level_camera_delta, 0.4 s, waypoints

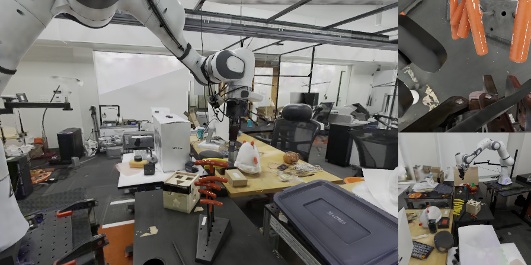R 116 196 668, -13 98 -18, 18 20 96, 12. Camera 562, 0 20 98, 100 0 0

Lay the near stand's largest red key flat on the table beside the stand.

R477483561485505498532
